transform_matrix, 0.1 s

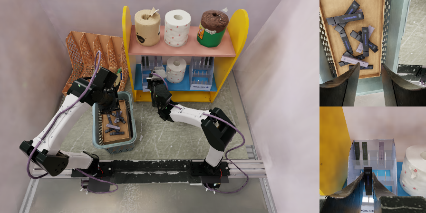R 417 -2 280, 98 12 15, 13 -99 -5, 12. L 215 173 250, 39 -10 -92, 16 -97 17, 36. Camera -178 -8 951, 51 -3 -86, -1 -100 3
right matrix: -0.145 0.131 0.981 0.417 -0.071 -0.990 0.122 -0.002 0.987 -0.052 0.153 0.280; gripper: 0.012
left matrix: 0.907 0.163 0.388 0.215 0.217 -0.971 -0.098 0.173 0.361 0.173 -0.916 0.250; gripper: 0.036

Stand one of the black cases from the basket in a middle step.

right matrix: -0.178 0.142 0.974 0.424 -0.080 -0.988 0.129 -0.001 0.981 -0.055 0.187 0.288; gripper: 0.000
left matrix: 0.907 0.163 0.388 0.215 0.217 -0.971 -0.097 0.173 0.361 0.172 -0.916 0.250; gripper: 0.035
